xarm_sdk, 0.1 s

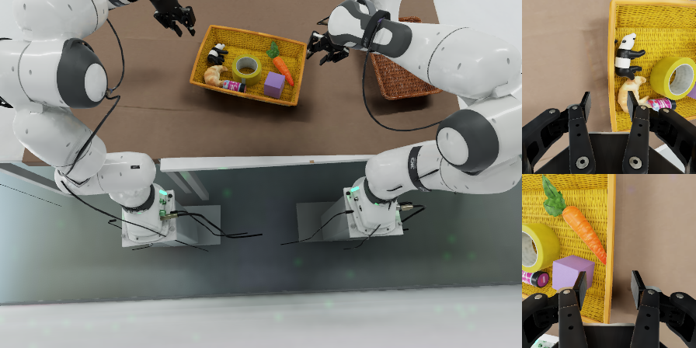R 413 -200 149, 9 39 -92, -20 -90 -40, 51. L 529 242 151, -8 -30 -95, -24 -92 31, 51. Camera -257 15 1025, 29 -2 -96, -3 -100 1
right.set_servo_cartesian([413.0, -200.5, 149.2, -156.7, 0.0, -12.7])
right.set_gripper_position(488)
left.set_servo_cartesian([529.4, 241.9, 151.4, 162.0, 0.1, -14.6])
left.set_gripper_position(488)

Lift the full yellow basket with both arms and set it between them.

right.set_servo_cartesian([413.0, -200.8, 149.1, -156.8, -0.2, -12.8])
right.set_gripper_position(482)
left.set_servo_cartesian([528.4, 241.5, 149.3, 162.1, 0.2, -14.4])
left.set_gripper_position(480)
